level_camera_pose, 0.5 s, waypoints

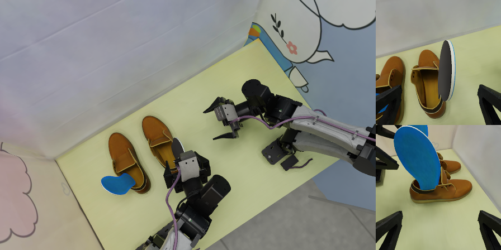R 81 854 138, -86 40 -31, -33 2 94, 89. L -17 831 21, -31 58 75, 94 10 32, 88. Camera 1051, 0 99 16, 100 0 0
R520714285414540469467502594089 L496708255469558575594510532088

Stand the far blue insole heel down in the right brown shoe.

L500690242468558575594509534090
